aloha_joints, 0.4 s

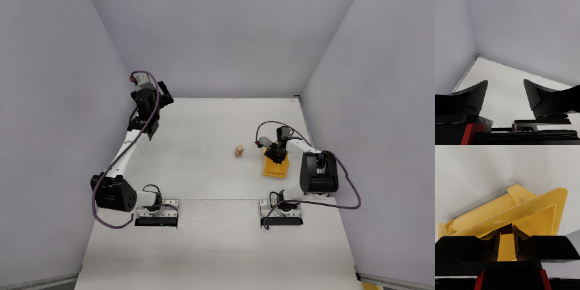R joints -1 87 42 -31 -4 -56, 264 -331 27, 22 8 -97, 85 -50 15, 31. L joints -9 76 69 -3 -18 -14, 439 287 341, 96 19 -19, 23 -94 24, 92. Camera -170 12 967, 49 0 -87, 0 -100 0
[-0.154, 1.325, 1.208, -0.060, -0.321, -0.242, 1.00, -0.022, 1.527, 0.740, -0.545, -0.071, -0.980, 0.34]

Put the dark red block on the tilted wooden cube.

[-0.154, 1.325, 1.208, -0.060, -0.321, -0.242, 1.00, -0.024, 1.419, 0.865, -0.749, -0.072, -0.981, 0.20]
